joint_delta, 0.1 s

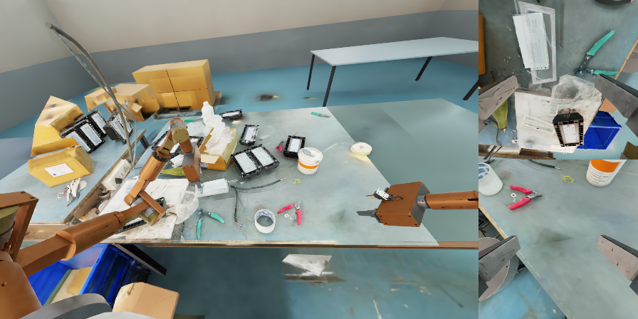R joints 137 -70 -79 -96 55 98 -37, 654 -279 135, 31 56 -77, 87 -49 -1, 84. L joints 27 73 -75 -100 -43 131 16, 613 393 165, 1 -1 -100, -90 -44 0, 84. Base. Head 19 43. Camera 206 15 705, 69 29 -66, 30 -95 -10

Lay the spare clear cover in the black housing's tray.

L503499521495525487500500 B500500500
